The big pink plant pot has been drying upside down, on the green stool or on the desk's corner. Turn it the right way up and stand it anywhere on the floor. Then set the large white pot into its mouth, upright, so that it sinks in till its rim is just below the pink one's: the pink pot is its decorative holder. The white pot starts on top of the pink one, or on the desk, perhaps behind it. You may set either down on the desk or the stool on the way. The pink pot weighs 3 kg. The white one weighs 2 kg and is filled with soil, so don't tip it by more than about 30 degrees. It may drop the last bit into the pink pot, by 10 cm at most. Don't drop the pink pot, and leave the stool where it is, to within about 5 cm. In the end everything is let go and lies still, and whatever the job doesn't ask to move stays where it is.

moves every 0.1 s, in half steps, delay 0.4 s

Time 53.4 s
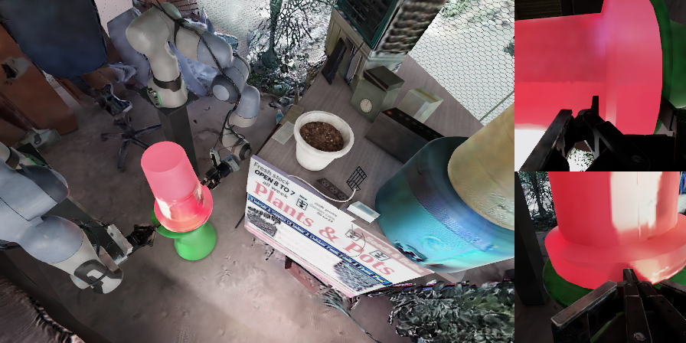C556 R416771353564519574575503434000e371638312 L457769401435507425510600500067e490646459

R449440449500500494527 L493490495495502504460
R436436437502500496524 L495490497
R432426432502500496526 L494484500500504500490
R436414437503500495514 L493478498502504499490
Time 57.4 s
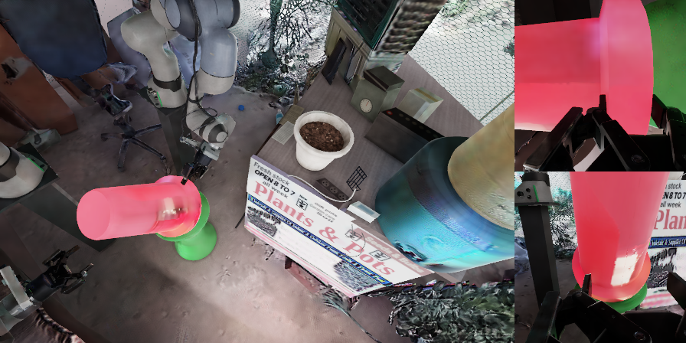C556 R375725308567500574574501433087e344612287 L444734386449564443543577548052e472577437

L496494493515494493490
L496496493515494493490
L499498496513494494490
L503502500513496497490
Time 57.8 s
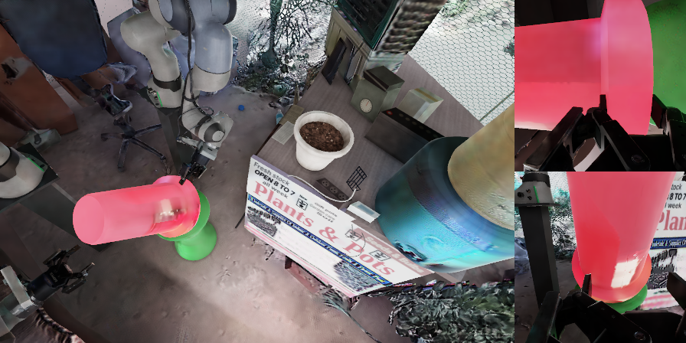C556 R376725308566499575575500434087e344612287 L443732384450567445545574549052e469574436

L504506505512496498490
L506512508512496498490
L506514510510496497490
L506516510509496498490
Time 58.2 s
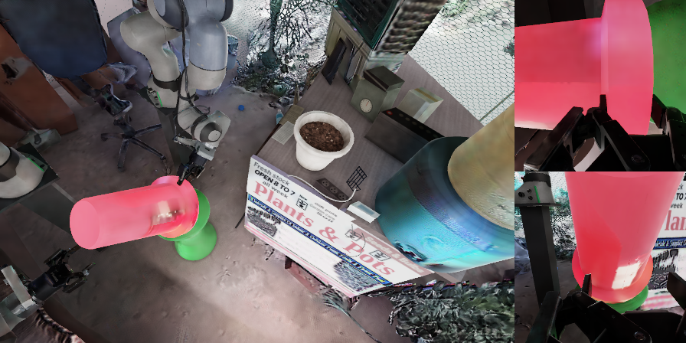C556 R376725308566499575575500434087e345612287 L442730383452569446547572551052e467571436

L506516510509496498490
L505516509509496498490
L505516509509496498490
L505516509509496498490
L505516509509496498490
L505516509509496498490
L505516509509496498490
L505516509509496498490
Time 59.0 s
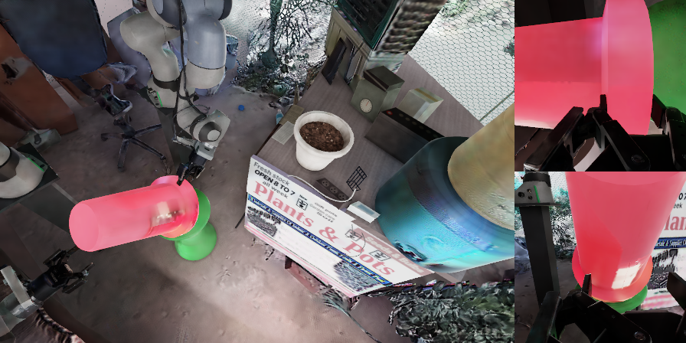C556 R376725308566499575575500434087e345612287 L442729382452569446547572551052e466571436

L505516509509496498490
R495510494 L500508503513496494490
R490518488 L493500495518496490490
R490518488 L487492488522496486490
R492516488 L482488482524496485490
R495514491 L477488480525496484490
R496514493 L479490481524496485490
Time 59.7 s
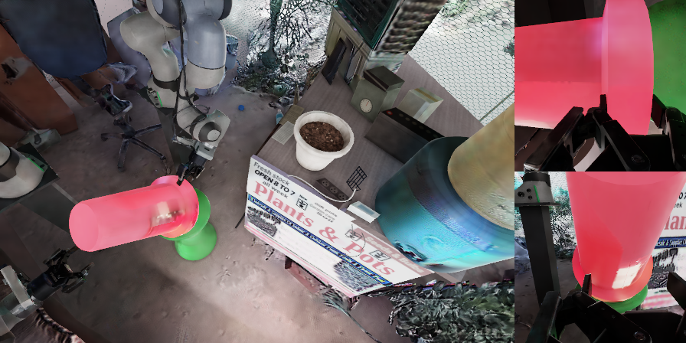C556 R376725308566500575575501434087e345611287 L442729382452570446547572551052e465570435

R498514494 L481492484522494486490
R498514494 L487496488521494487490
R498514494 L498502494521492487490
R496512495 L507508499521492487490
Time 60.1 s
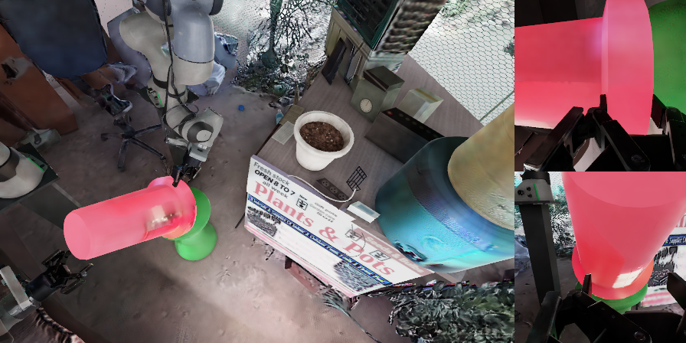C556 R375725308566501575575501434087e344611287 L438725378457576452551565556052e459566434

R499506498 L515512505520490486490
R503496503 L516514507520490486490
R507490505 L520516512517490489536
R511484507 L524518516515492490536
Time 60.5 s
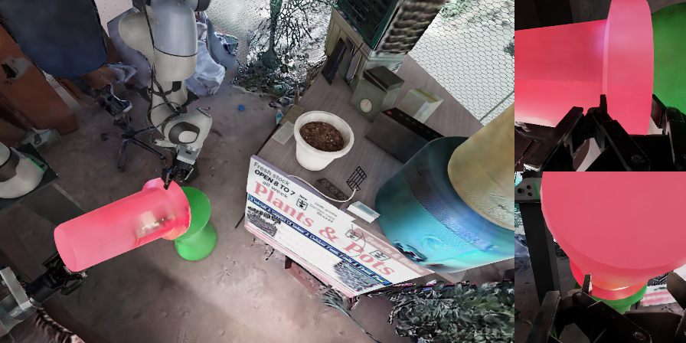C556 R375726307566501575575500434087e344612287 L432721374459580456554560558051e452562433

R512480508 L527520519513492491536
R513478510 L523518515510492494528
R512478511 L518510506507492496516
R512478511 L516504497506492498500
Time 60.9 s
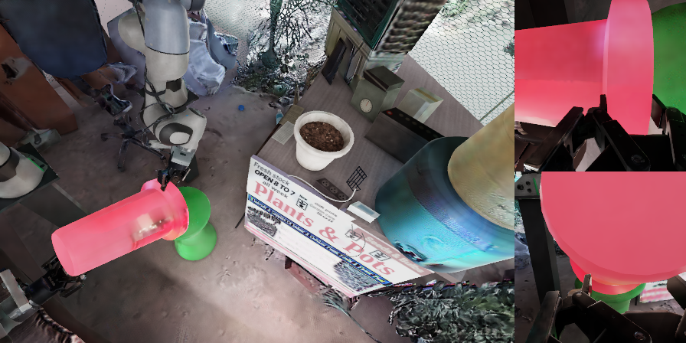C556 R373730306567502575575500433087e343615286 L431720372462583459557555561056e448562431

R512478511 L513500491503492497500
R511478509 L512500490502494499500
R511478509 L509500492
R511480509 L505500496
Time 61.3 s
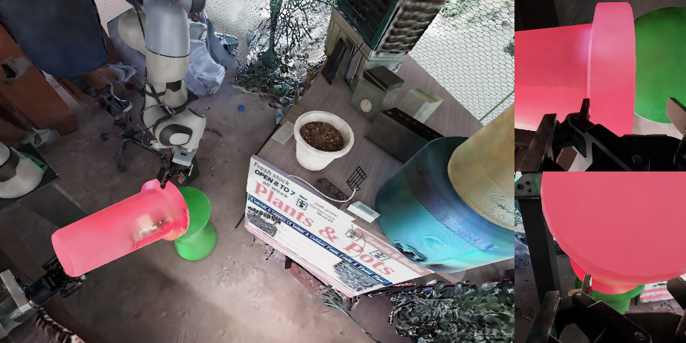C556 R373730305567502575575501433087e343615286 L432722375464586463557552564087e449562431

R511480509
R511480509
R511480509
R511480509
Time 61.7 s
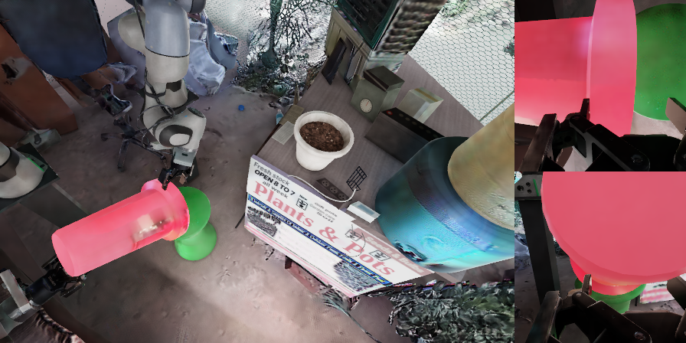C556 R373730306567501575575501433087e343615286 L434722374467587463556550566087e449563431

R509480508
R509480508
R509480508
R509480508 L499496498492502506500
R509480508 L502492499485504510500
R509480508 L505490503474504519500
R509480508 L512490511467504526500
R509480508 L514492520462504530500
R509480508 L514496525459504532500
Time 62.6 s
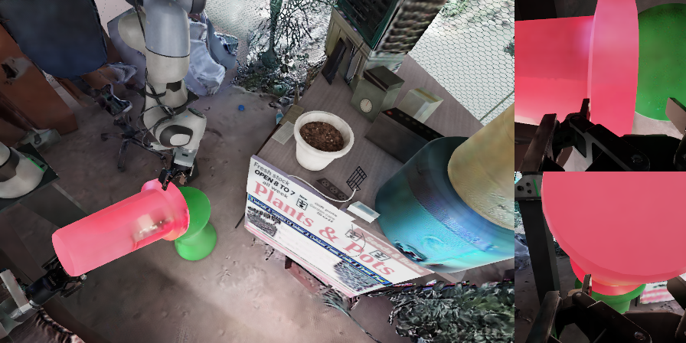C556 R374730306567501575575501433087e343615286 L434722373465586462555552566087e449563431

R509480508 L509498526458506534500
R509480508 L504500526459506535500
R509480508 L500500524459506535500
R509480508 L498502520458506534500
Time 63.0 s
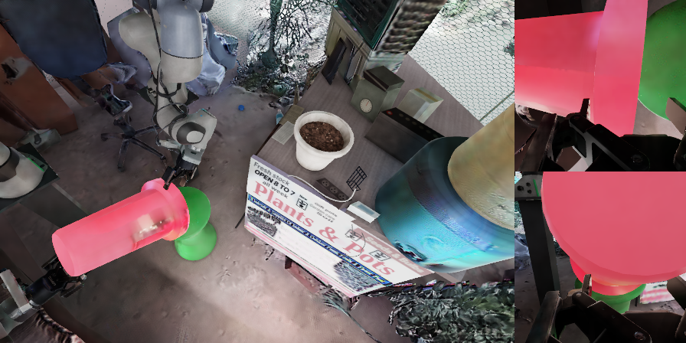C556 R374730306567501575575501433087e343615286 L435721372456574449547568557087e456564433

R509480508 L499502511458504534500
R509480508 L501506507458504534500
R509480508 L500508506458504534500
R509480508 L498510504456504535500
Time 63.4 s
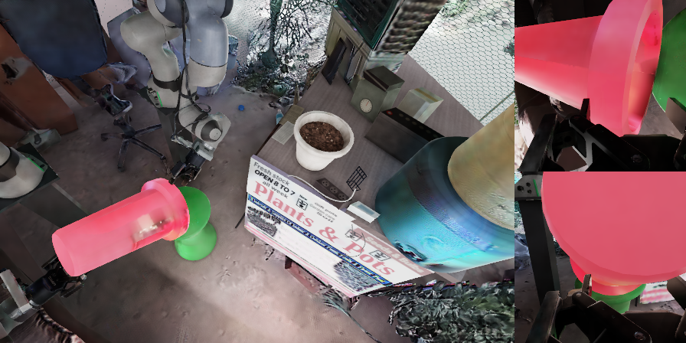C556 R374730306567501575575501433087e343615286 L437721375444553436533585541087e468571438

R509480508 L497512505455504533500
R509480508 L495512504455504533500
R509480508 L495514504455502533500
R509480508 L494512502455502536500
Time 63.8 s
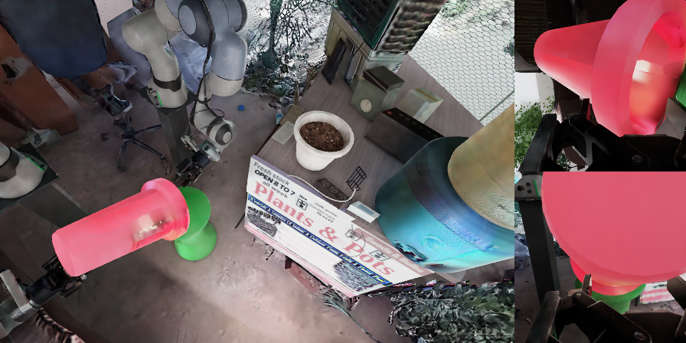C556 R374730306567501575575501433087e343615286 L438721376437528428517596523087e480584441

R509480508 L494512502453502535500
R509480508 L496514501453502535500
R509480508 L496514501453502535500
R509480508 L496512501455500536500
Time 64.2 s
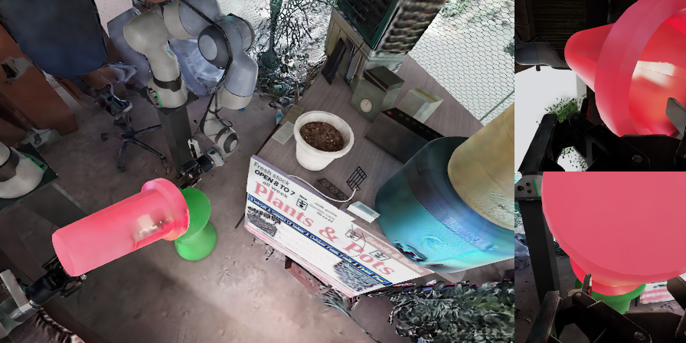C556 R374730306567501575575501433087e343615286 L438722377434502425500600503087e488603445

R509480508 L497510500459500532500
R509480508 L499508498463502531500
R509480508 L500502497476502521500e480590517
R509480508 L502496499483502511500e487550509
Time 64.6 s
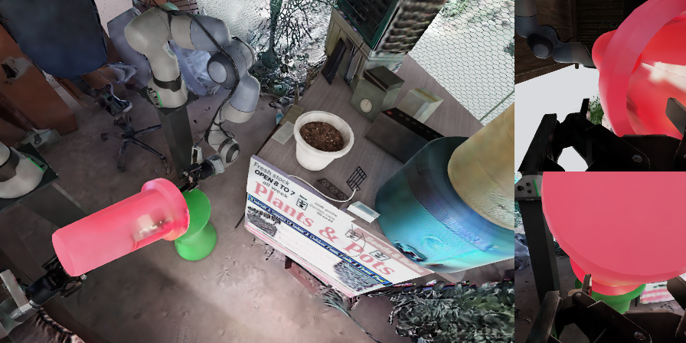C556 R374730306567501575575501433087e343615286 L438725377436475427483597482087e491624448

R509480508 L500490500491504505500
R509480508 L498484501494506502500
R509480508 L497480500496506501500
R509480508 L494482502496506501500
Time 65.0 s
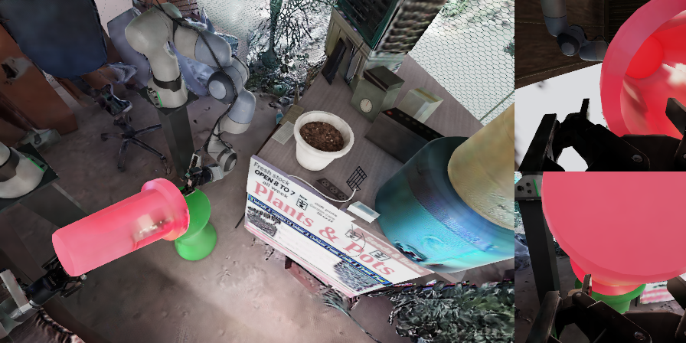C556 R374730306567501575575501433087e343615286 L438728377442456432470590467087e488642451

R509480508 L491484502497506500500
R509480508 L494488502
R509480508 L498492501
R509480508 L501494502
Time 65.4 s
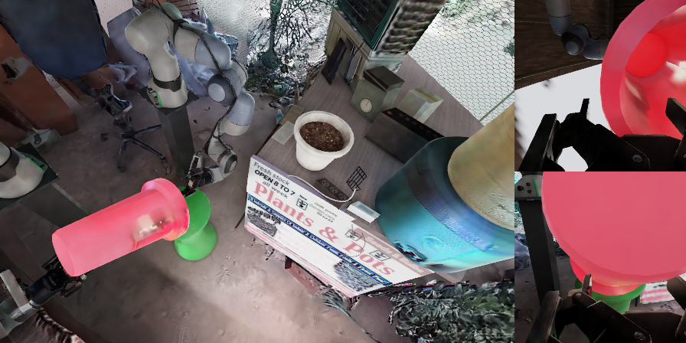C556 R374730306567501575575501433087e343615286 L439728377443454432469589465087e488645451

R509480508 L503496503
R509480508
R509480508
R509480508
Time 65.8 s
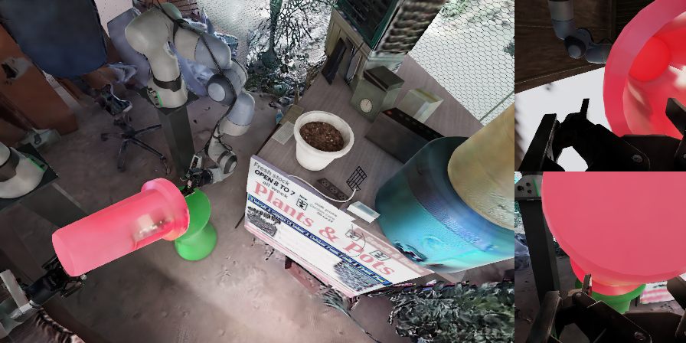C556 R374730306567501575575501433087e343615286 L438726377441452435468588464087e488645451

R509480508
R509480508
R509480508
R509480508
R509480508
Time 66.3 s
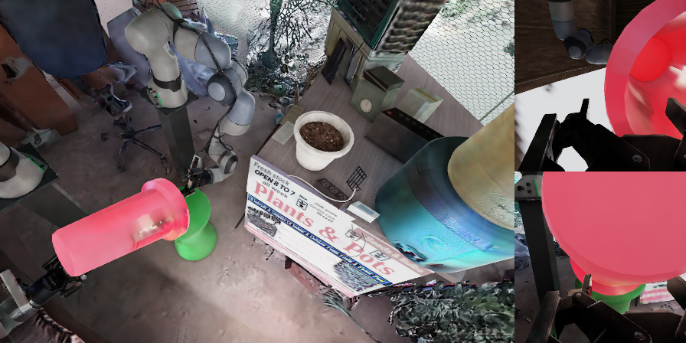C556 R374730306567501575575501433087e343615286 L438726377441453435468588465087e488644451

R509480508
R509480508
R509480508
R509480508
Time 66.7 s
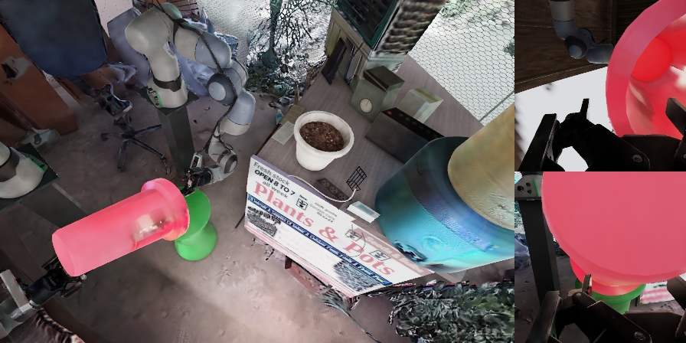C556 R374730306567501575575501433087e343615286 L438726377441452435468588465087e488644452

R509480508 L491494489500500500495
R509480508 L483486480500500500495
R509480508 L477480473500500500491
R509480508 L472474464
R509480508 L469474461502500499491e491470458
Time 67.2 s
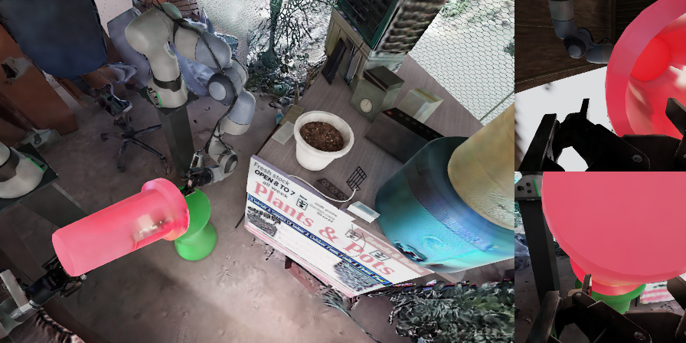C556 R374730306567501575575501433087e343615286 L438726377441453434468588465087e488644452

R509480508 L469474458500500497495e487468454
R509480508 L469476458502498496491
R509480508 L471476457502498496495
R509480508 L471476457502498496491
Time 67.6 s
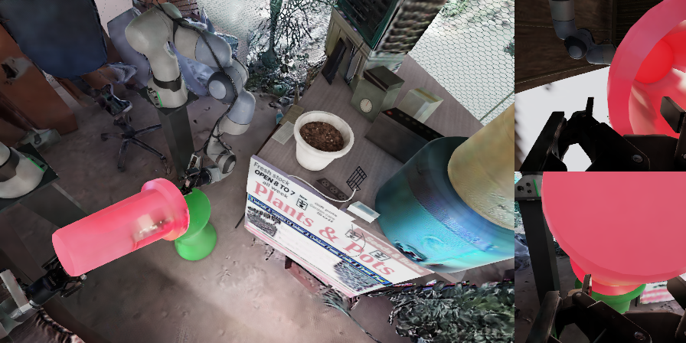C556 R374730306567501575575501433087e343615286 L435723375441452435467588465078e488642450

R509480508 L474476457502496499495
R509480508 L483484465502494499460
R509480508 L491492474502494499460e488486474
R509480508 L499498480500494497460e489492478
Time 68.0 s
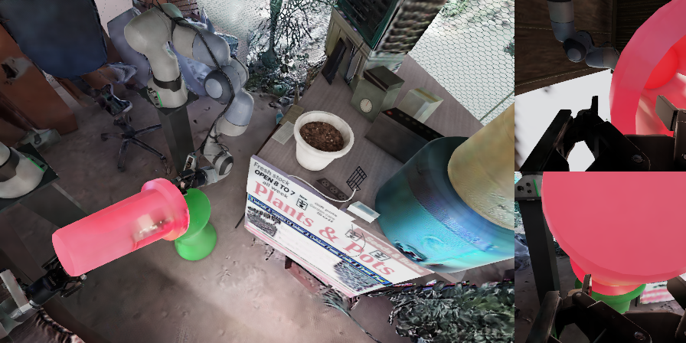C556 R374730306567501575575501433087e343615286 L431720371439453436467588466069e487639446

R509480508 L501502483500494497460
R509480508 L501498486499494498462
R509482508 L501498486500494500463
R509482508 L501498486498496501463
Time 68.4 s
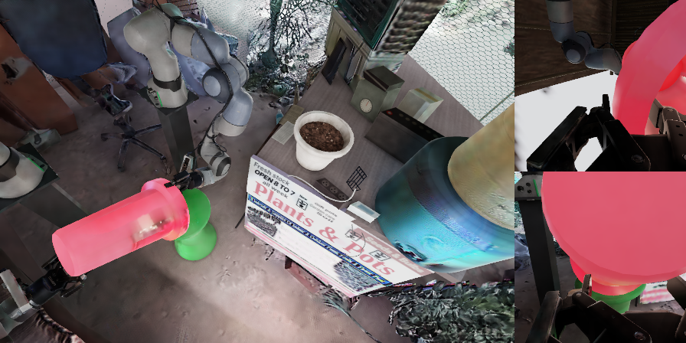C556 R374730306567501575575501433087e343615286 L428717368439454436467589467042e487636444

R508482509 L501498486
R508482509 L500498487
R508482509 L500500487
R508480509 L498500488
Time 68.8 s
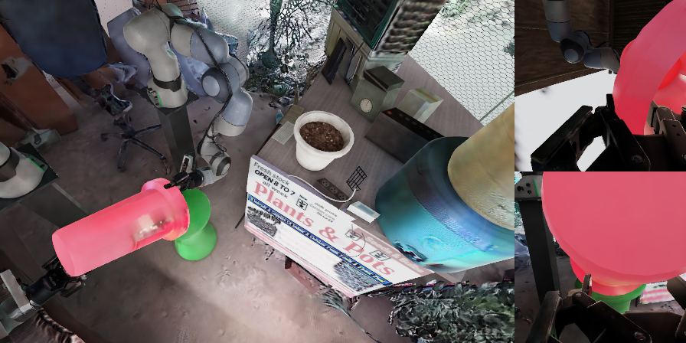C556 R374730306567501575575501433087e343615286 L428717368439455435469589467037e486635443

R508480509 L498500488
R508480509 L498500488
R508480509 L498500488
R506480510 L498500488
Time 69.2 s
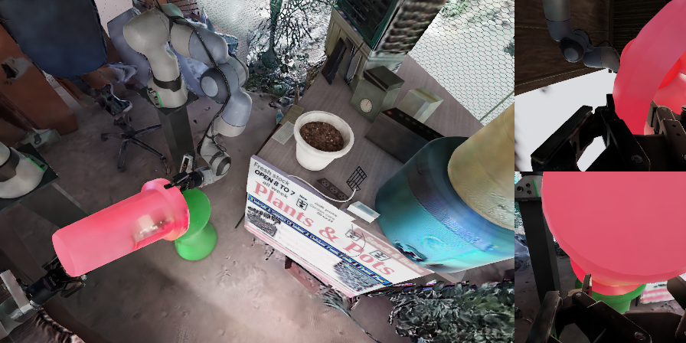C556 R374730306566501575575501433087e343615286 L428717367439455435469589467037e486634442

R506480510 L498500488
R506480510 L498500488
R506480510 L498500488
R506480510 L498500488
R506480510 L498500488
R506480510 L498500488
R506480510 L498500488
R506480510 L498500488
R506480510 L498500488
R506472510 L498490488
R506464510 L498482488
R506454510 L498474488
R506446510 L499464490
R511438517 L502456496
R515432521 L504450502e506452492
R526430533 L514446514498500501490e509448498
R535430541502500493500 L521444524
R546434550502500493500 L527440538
R552436555502502493500 L532440544497502505490
R556438560501502492500 L534440550497502505490
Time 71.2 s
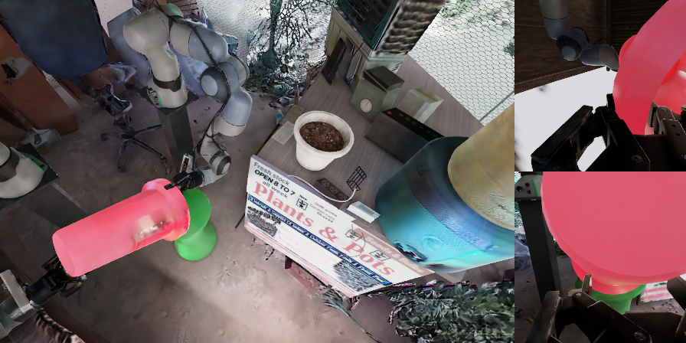C556 R374729306566502575575502433087e343615286 L429717367440457433471590468036e486632441

R560440562501504492500 L534440552497502505490
R559442563502504490500 L533438554495504504490
R559442563501504489500 L531436555495506504490
R558446561501502489500 L530434556497506503490
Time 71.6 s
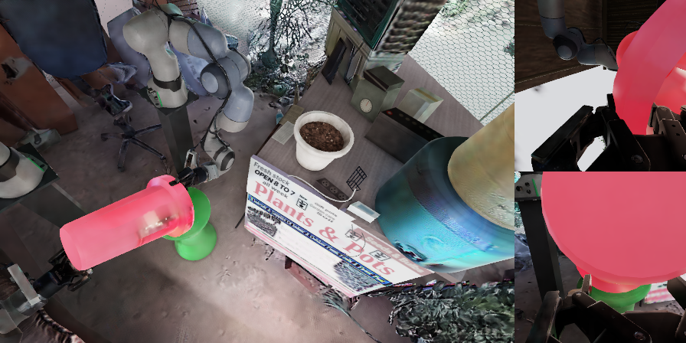C556 R378729311566503575575503434087e346613288 L434716372439460432473591470036e487628442

R558450561501504489500 L528434555498506501490
R555454561499502490500e519458516 L527432556498506501490
R553458560501504489500e519464516 L525432555500508500490
R552462558502504490500 L523432554502508499490
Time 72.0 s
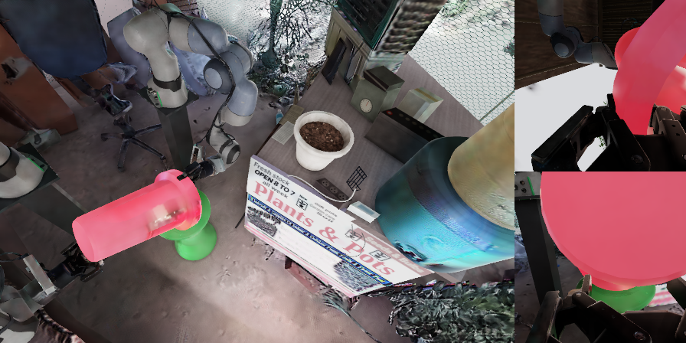C556 R384731319566503575575504434087e350612290 L441715378440463429476593472036e490624445

R550466555502504490500 L520434551503508497490
R547476552502504490500 L516436547505508496490
R544486549502504490500 L513438546507508496490
R540494547502504490500 L508440540510508494490
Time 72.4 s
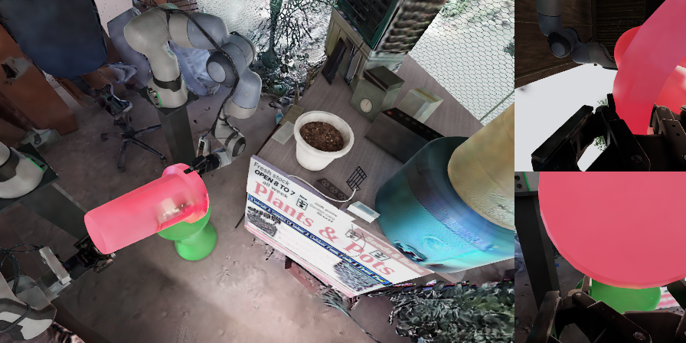C556 R391733326565503576576504435087e353612291 L447713385439468428479595476036e491618447

R539500543504504489500 L506442537510508494490
R538508536504502489500 L500444531512506492490
R537512531504502489500 L496446527513508491490
R535518525504502489500 L493450519513508491490
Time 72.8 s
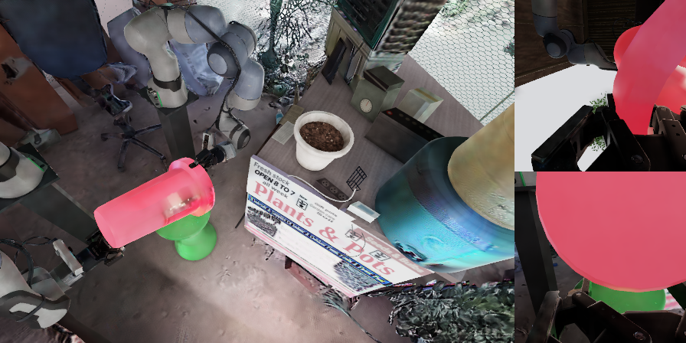C556 R396736333565504576576503435087e355614293 L452711391437475426484597481036e492610449

R532520522504504489500 L488452513513506491490
R529524515502504493500 L485458507515506493490
R525526510499504496500 L481464503513506494490
R525528505496504498500e502524506 L479468497513506494490
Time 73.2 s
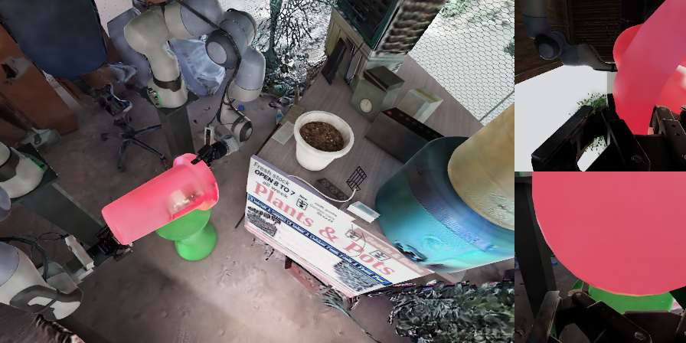C556 R399743338565504576576503435087e357621295 L454709394436486425491599488036e491601450

R525528502494504500500e502518506 L479472494512506495490
R524526500494504500500 L479474494510504497490
R524524498494504500500 L479474494509504498490
R524526500494504502500 L477474491509504498490
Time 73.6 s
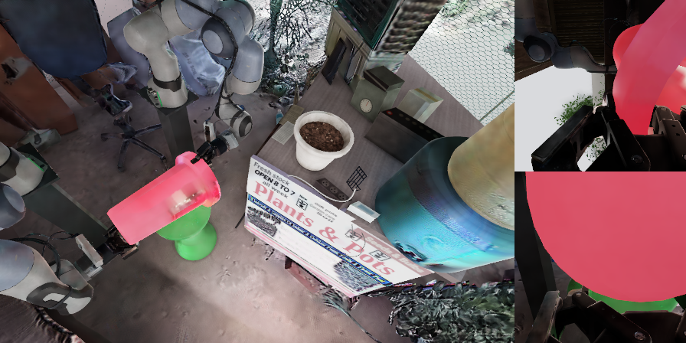C556 R401752342565505576576503435087e358629296 L453709395435497424499600497036e488593449

R524530500493504504500 L477476488509504498490
R523530502491504505500 L476476487509504498490
R521528503491502505500 L474474485509506498490
R521524503493502504500 L474474482507506499490
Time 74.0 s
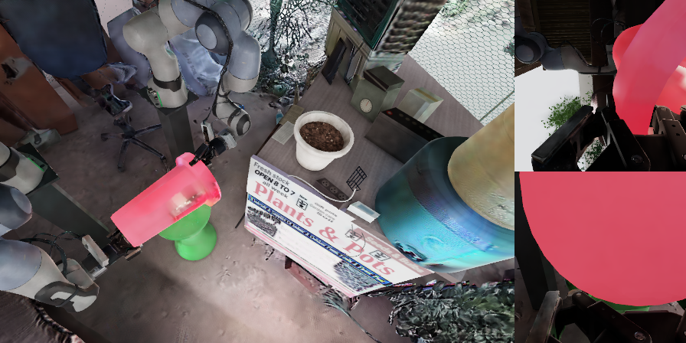C556 R402761342564511576576502435087e358634297 L452711394435506424505600504036e486588447

R521522503493502504500 L473476481506504498490e480460501
R522524505494502502500 L475478480507504499490
R521526506494502502500 L475482480507504499490
R522526507494502502500 L476484481507504499490
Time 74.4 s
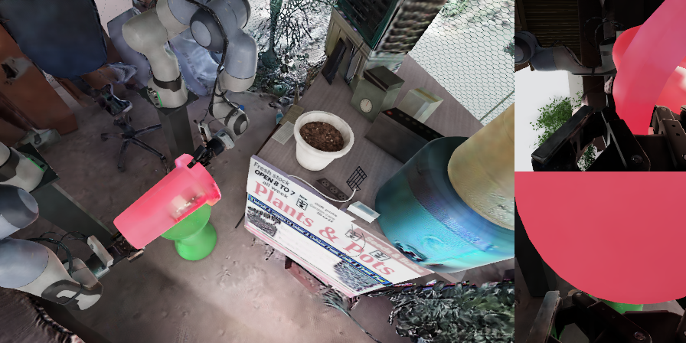C556 R402769342564517575576502435087e358637299 L450713392436512424509599509036e483586445

R523526509 L476486481507504499490
R522526510497500503500 L476488481507504499490
R523522512 L477490480507504499490
R522512510e505510509 L481490484506504500490
